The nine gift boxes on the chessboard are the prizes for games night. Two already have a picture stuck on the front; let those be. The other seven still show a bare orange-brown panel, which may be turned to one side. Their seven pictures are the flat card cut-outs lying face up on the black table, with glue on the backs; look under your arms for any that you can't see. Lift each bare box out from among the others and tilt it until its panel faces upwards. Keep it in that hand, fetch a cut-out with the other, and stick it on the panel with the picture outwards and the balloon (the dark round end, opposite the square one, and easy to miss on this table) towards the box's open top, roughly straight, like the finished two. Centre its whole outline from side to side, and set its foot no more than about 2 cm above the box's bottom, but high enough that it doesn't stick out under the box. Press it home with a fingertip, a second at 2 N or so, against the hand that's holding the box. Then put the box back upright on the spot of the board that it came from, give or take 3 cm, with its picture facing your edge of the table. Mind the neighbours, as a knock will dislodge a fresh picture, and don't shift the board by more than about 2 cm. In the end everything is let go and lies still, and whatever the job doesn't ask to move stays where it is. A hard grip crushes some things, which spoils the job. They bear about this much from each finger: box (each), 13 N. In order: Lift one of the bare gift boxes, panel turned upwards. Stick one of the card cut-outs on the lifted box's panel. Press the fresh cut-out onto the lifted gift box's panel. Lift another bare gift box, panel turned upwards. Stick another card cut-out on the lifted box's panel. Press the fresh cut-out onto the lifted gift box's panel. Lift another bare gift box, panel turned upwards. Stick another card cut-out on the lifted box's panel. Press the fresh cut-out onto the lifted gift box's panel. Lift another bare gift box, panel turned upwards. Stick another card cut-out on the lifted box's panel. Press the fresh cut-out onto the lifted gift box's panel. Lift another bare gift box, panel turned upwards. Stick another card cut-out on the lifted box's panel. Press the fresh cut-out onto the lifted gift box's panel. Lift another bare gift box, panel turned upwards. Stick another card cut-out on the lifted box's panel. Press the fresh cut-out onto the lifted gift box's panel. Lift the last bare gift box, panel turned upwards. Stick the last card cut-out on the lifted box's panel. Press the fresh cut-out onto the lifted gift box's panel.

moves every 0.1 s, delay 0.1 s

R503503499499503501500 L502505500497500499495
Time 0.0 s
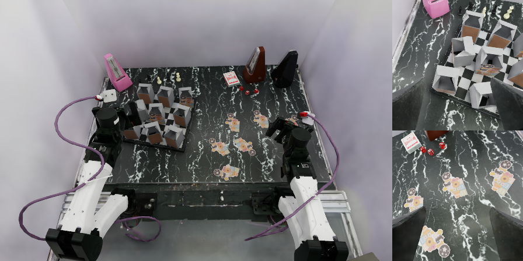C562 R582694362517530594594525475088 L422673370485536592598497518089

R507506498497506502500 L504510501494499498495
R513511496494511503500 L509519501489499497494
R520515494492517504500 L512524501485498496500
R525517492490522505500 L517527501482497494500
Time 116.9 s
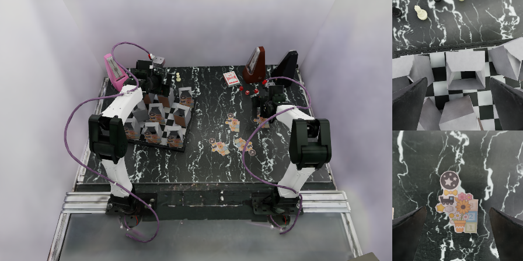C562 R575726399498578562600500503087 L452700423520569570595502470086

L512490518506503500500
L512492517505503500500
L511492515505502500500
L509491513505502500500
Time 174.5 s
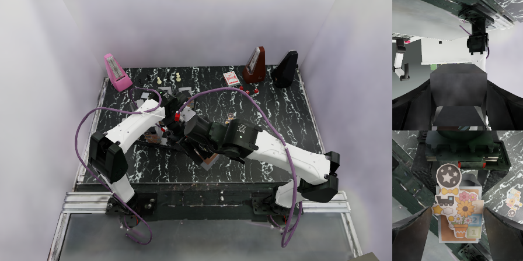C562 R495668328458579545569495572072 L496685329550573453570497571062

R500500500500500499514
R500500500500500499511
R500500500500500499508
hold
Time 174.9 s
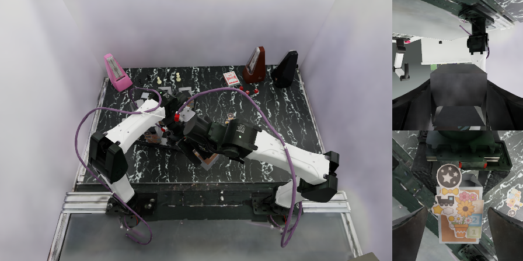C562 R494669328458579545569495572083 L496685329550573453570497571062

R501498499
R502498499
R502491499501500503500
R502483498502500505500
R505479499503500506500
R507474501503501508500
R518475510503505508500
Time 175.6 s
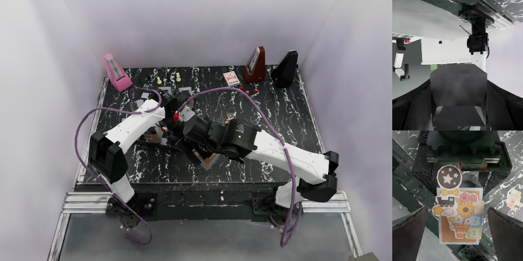C562 R494669328458579545569495572083 L496685329550573453570497571062

R525477517503509507500
R525481517503509506500
R523490515502508503500
R520497512501507501500
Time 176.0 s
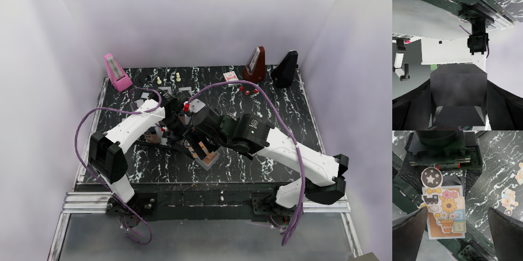C562 R500663333457575550574498567083 L496685329550573453570497571062

R519503513500507499500
R515508510499505497500
R510510505499503497500
R507509501499501497500
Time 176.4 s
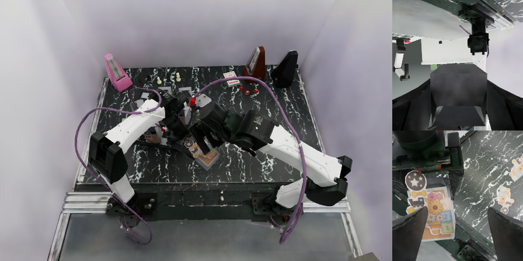C562 R503663337460575553578498563083 L496685329550573454570497571062

R505511499499501497500
R503510499499500497500
R502510499499500497500
R502510500499500497500
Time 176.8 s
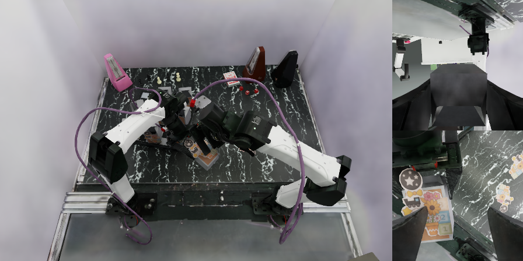C562 R504666337462576552578497563083 L496685329550573454570497571062

R501511500498501497500
R501510500498501497500
R501509500499501497500
R502507500
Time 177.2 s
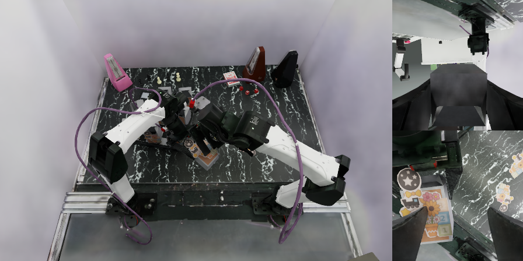C562 R504667337463577551578496563083 L496685329550573454570497571062

R502506500
R502506500
R502506500
R502505500
R502504500
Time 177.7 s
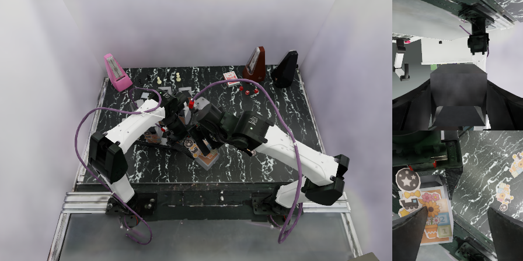C562 R504668337463578551578495563083 L496685329550573454570497571062

R502503500
R502502500
R502501501
R502501501 L501498499
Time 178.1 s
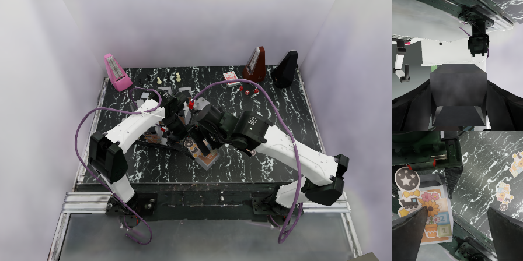C562 R504668337464578551578495563083 L495685329550574454571497571062

R502501500 L501498499
L501498499
hold
R502501501
R502501501
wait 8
R502493499501500502500
R502486498502499504500
R503473497504499508500
R504461496506499512500
R504450495507499515500
R502441494508498518500
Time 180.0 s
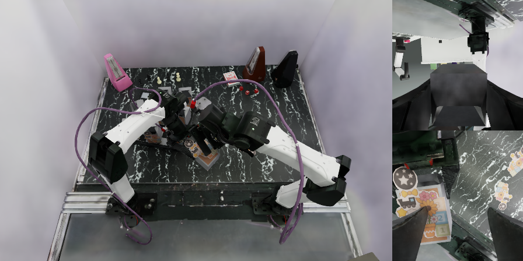C562 R505667337464577552578495562083 L496685329551572453570497571062

R503450505507500518506 L498503502
R507467516504504515506 L498504503
R510483528502507513505 L497505505504500503500
R509492537502508512500 L496507507506501504500
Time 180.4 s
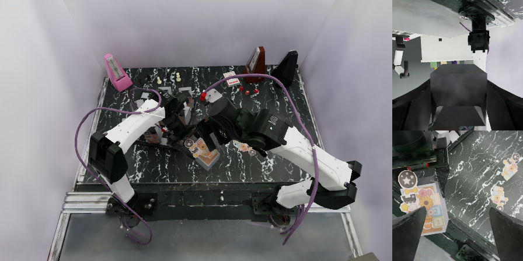C562 R508658338460571557581498559087 L496684328551571452570497571062

R504495536502506512500 L496508508507502504500
R501497535503505512500 L494510512511503505500
R499497534504505512500 L493512516514504506500
R498501535504505511500 L491514519516505507500
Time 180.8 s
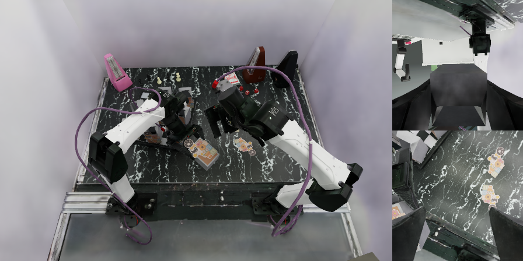C562 R518663351470572563590499544088 L495685329549574455571496570062

R497505535504505510500 L490516524518505508500
R495508536504505510500 L489517527519506509500
R494512536503505509500 L489518530520506509500
R492516536503506509500 L489518532520506510500
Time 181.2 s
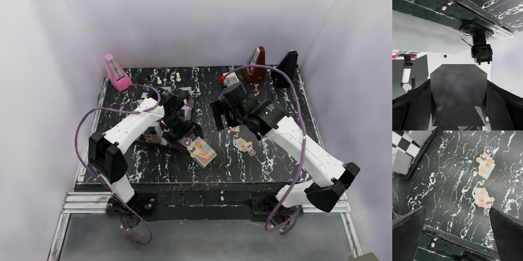C562 R523669359477572565594500534088 L493686332544581461574491567062

R492517537503506509500 L489519534520506510500
R492517536504506509500 L489518535520506510500
R493517538504507510500 L489517536520506510500
R493517538505508510500 L489515537520506511500
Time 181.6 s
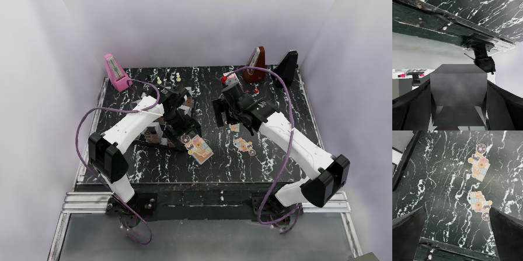C562 R526682368485575564597498524088 L491688338537589474579485559062

R494517538505508510500 L489513537520506511500
R494519538505509509500 L489511538520505511500
R495519539506509509500 L489509538520505511500
R496520539506509509500 L490507538520505511500
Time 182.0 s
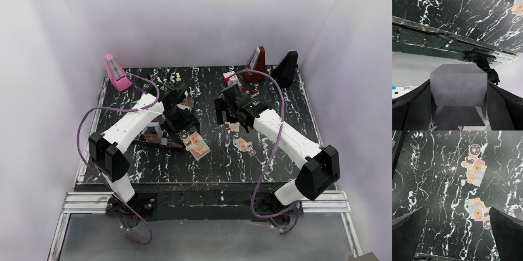C562 R529693375492577563599499514088 L488688345530595487583481552062

R497521539506509509500 L491505539521506511500
R498521539506509509500 L491504539521506511500
R497520539507509508500 L492502539521506510500
R498522537506509508500 L492500541522505510500
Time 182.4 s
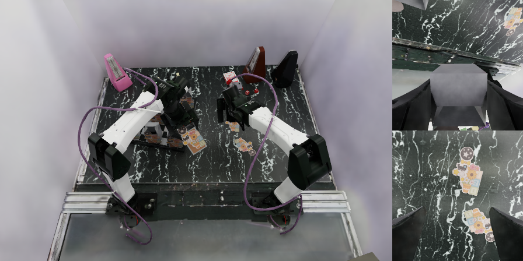C562 R533705382499578562600499504088 L486686352524597501587479545062

R499523535505509508500 L493497542522505510500
R500524533505509508500 L493496543523505509500
R501526531504508507500 L491491548525505510500
R501528529503508507500 L489488553527505510500
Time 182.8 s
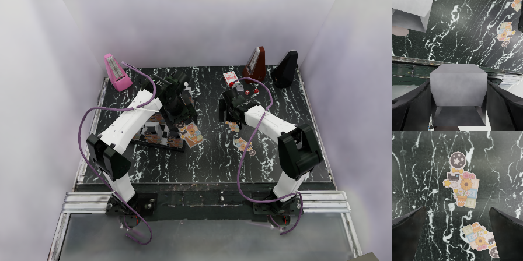C562 R537717388505580560600498494088 L484683358519597515590476537062

R497515525505506507500 L491489546523503508500
R496509523505505507500 L488488549524503508500
R495502521506504507500 L482488553524502509500
R494499522506503507500 L481487552523502508500
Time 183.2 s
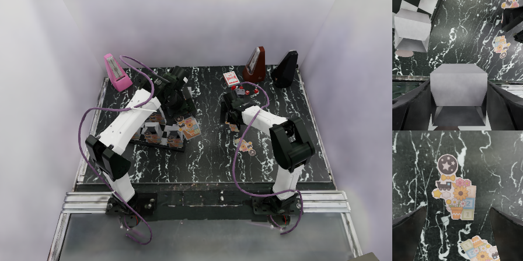C562 R539727391509581557599497487088 L482680366516594530593475527062

R493497519506502507500 L474484555524502507500
R492493517506501506500 L471482556524502507500
R490489517507500506500 L469482555524503506500
R490489516507500506500 L464482553524502507500
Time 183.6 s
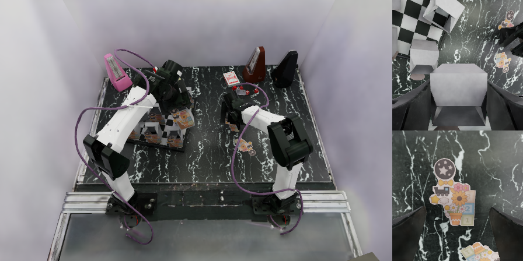C562 R540729392511582557599498485088 L477677377514589543595476520062

R490489515506499506500 L462483550523502508500
R490490515506499506500 L460485549522502509500
R491491513505499506500 L459486551521502509500
R492492510504499505500 L458487551520502509500
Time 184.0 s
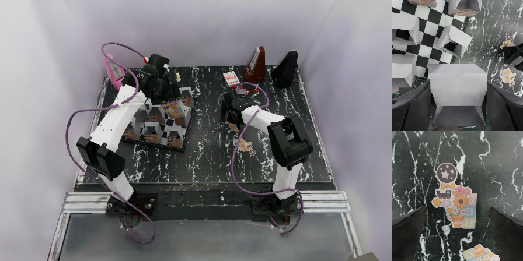C562 R540728394510580559599499485088 L467674387513583554596477513062

R494494507502499504500 L458487550520502509500
R495495504501499503500 L460488549520502508500
R496496503 L461489549519502508500
R497496503 L462487549519502508500
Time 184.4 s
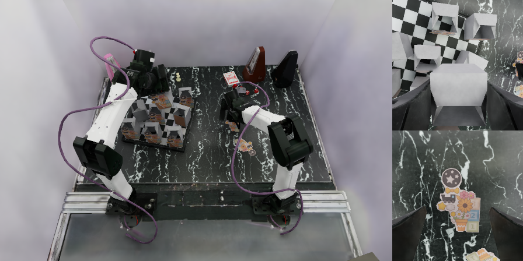C562 R539727395507579561599503485088 L455673398508577563598482509062

R498497502 L472486540517502506500
L473492542515502507500
L472498544514502507500
R501501498 L466502550514502508500
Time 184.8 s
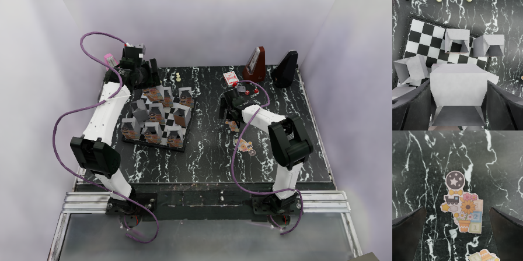C562 R538726396506578562599504485088 L447670405507571570599484506062

R501501498 L471505544512500507500
R501501499 L472512545510500508500
L473516545510501509500
R501501499 L471518547510501509500
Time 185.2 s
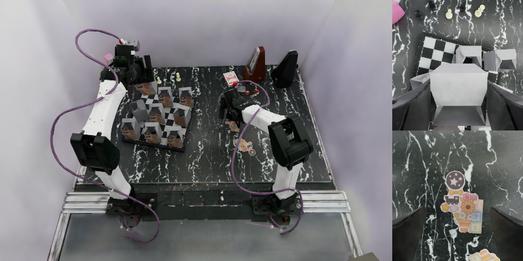C562 R538726396506578562599504485088 L440671414506565576599489502062

L472517541509500508500
L475518537508499507500
L481516533507500507500
L483516532507499506500
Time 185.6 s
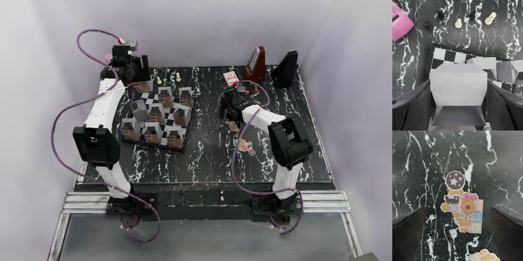C562 R538726396506578562599504485088 L434676422504563577600494500062

L483517530506499506500
L482515527506498505500
L484513524506498505500
L485512523505498504500
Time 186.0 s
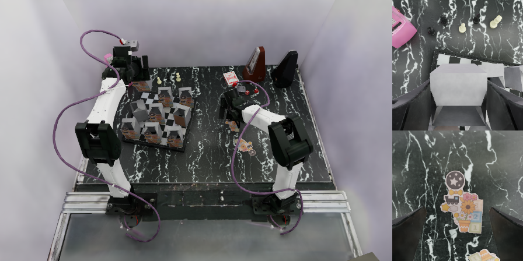C562 R538726396506578562599504485088 L432680426503562578600497498062

L487513522505498504500
L487514522505498504500
L486513522505497504500
L486510520505497503500
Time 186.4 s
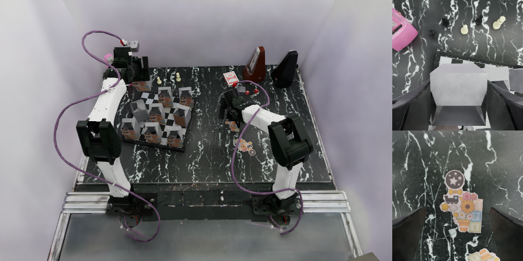C562 R538726396506579561599504485088 L431682428503562579600499497062

L487509518505497503500
L487508516504497503500
L488506515505497502500
L489506515504497502500
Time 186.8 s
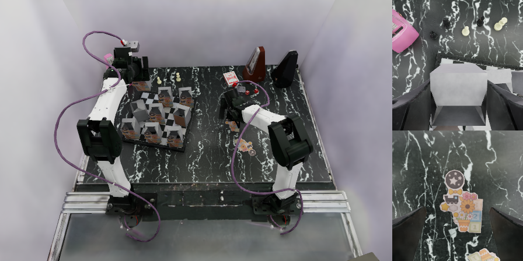C562 R538726396506579561599504485088 L431683429503562579600499497062

L489507515504497502500
L490506513504497502500
L492503510504497502500
L495498507504498502500
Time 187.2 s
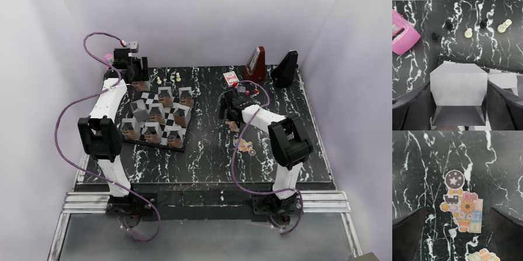C562 R538726396506579561599504485088 L429685431502561579600500498062

L497493505503499501500
L499494503
L500497501
L500497500
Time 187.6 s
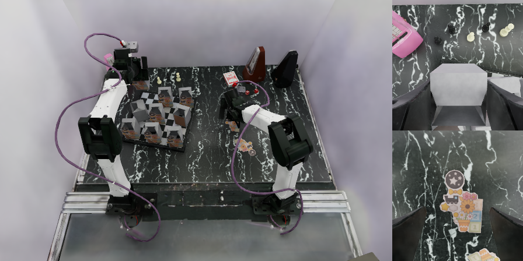C562 R538726396506579561599504485088 L428685432500559581600501499062

L500497500
L500497500
L500497500
L500497500
L500497500
hold
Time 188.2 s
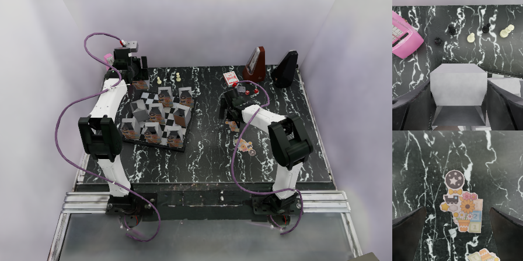C562 R538726396506579561599504485088 L428684433500558581600501499062

hold
L500502498
L500503498
L501502499
